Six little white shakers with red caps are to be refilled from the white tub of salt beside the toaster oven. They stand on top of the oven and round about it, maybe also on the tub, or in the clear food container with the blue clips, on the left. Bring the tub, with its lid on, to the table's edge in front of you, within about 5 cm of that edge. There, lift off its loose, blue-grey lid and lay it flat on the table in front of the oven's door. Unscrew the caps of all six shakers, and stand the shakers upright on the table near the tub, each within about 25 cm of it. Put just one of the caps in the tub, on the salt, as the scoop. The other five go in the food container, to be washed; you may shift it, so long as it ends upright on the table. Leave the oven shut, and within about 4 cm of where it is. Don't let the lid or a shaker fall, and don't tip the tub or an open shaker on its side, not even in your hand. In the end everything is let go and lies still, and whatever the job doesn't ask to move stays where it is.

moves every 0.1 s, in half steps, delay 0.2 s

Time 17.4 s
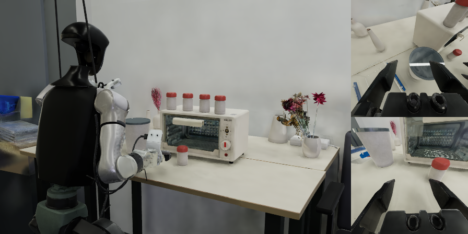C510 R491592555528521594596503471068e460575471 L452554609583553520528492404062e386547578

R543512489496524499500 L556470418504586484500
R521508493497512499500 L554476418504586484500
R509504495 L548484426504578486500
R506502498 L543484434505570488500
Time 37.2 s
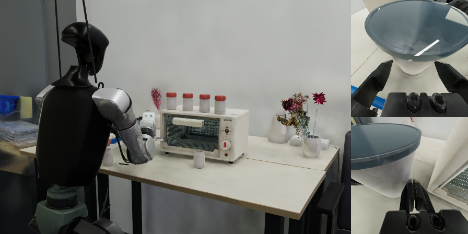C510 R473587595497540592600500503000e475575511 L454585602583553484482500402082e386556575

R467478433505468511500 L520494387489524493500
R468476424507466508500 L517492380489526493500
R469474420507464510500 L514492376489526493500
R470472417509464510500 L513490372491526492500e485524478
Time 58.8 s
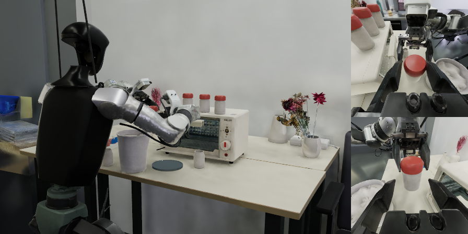C510 R478560576426520564565503576065e497556504 L480553574572541445440498420042e408543580

R488502510
R492500507
R495498504501498497464
R495498504501498497464
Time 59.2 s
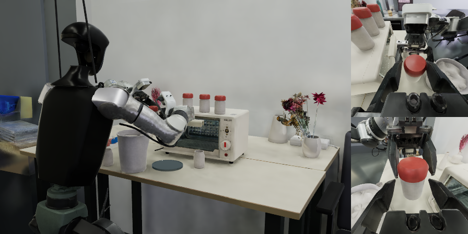C510 R476562578426520564566503575065e496557506 L480553574572541445440498420042e408543580

R495498504501498497478
R495496504501498497490
R494498502502498499490
R496498501502498499490
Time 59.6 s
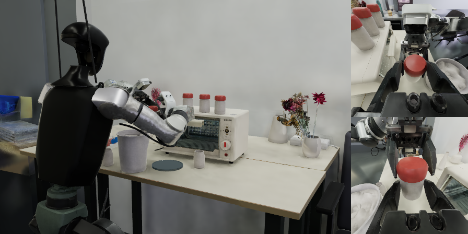C510 R476562578426521564566503575041e496557506 L480553574572541444440498420042e408543580

R496498501
hold
R498498501500508500490 L501502497500492500490
R499498503500518500490 L502500499500482500490
R500496500501530502490 L502500499499470498490
R503494501501538502490 L502498499499462498490
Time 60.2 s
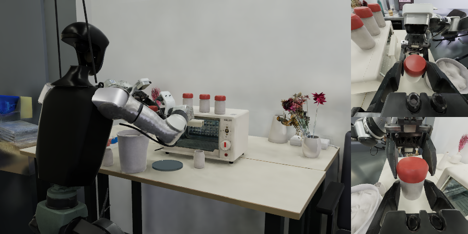C510 R476562579429522567569502573041e496557505 L480553575574542448443498418042e407544580

R503492501501544502490 L502494499499456498490
R503492501503548501490 L502494499499452498490
R502494499501548502490 L499494498499452498490
R502494499501548502490 L497494497500452500490
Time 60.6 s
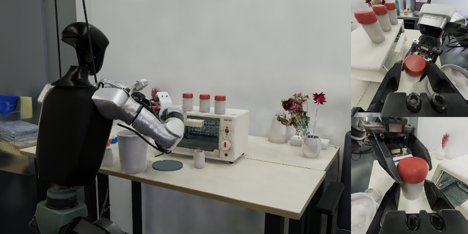C510 R477562580446522581583501555041e495560500 L481553576584542466464499407042e403547580

R501496497501546502490 L497494497500456500490
R501500496499542503490 L497498497498458501490
R501502496498536501490 L497500497498466501490
R501504496498530501490 L496502495498472501490
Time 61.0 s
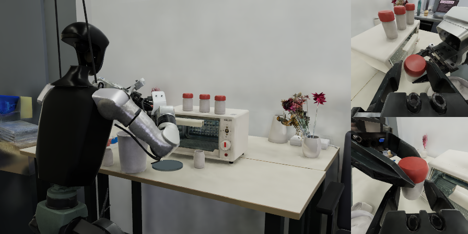C510 R478561580476521595597501525041e492564497 L481552577591542497497500400042e403552578

R498508494496516501490 L496494493498486501490
R498510494496506501490 L498486492
R496510495 L498480492
R499508496 L500480494
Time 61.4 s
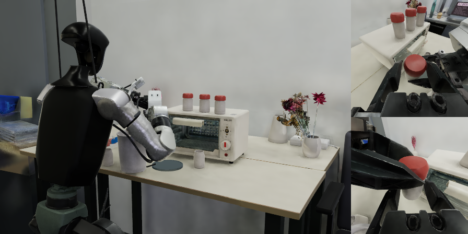C510 R478560580488521597599500512041e490567497 L481550577591541509510500401042e407554577

R501510496 L497494503
R501510496 L497504505e491490505
R503510495 L495510506e489494504
R501506497 L498510507
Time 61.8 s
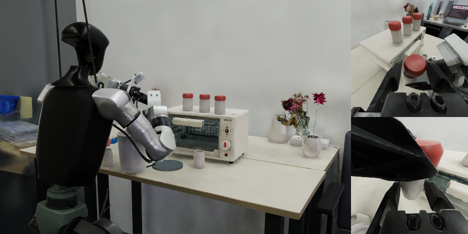C510 R477561580487521597599500513041e490567497 L481546575591540506507499400042e409552577

R501504497 L499508504
L499508504
L499508504
L499506504
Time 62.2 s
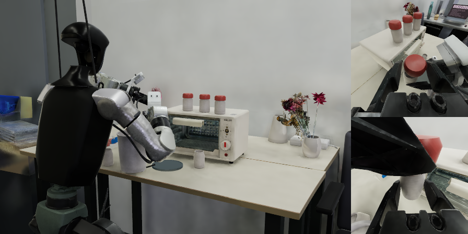C510 R477562580487522597599501513041e490567497 L481547575591541506507499400042e408551578

L499504503
hold
hold
hold
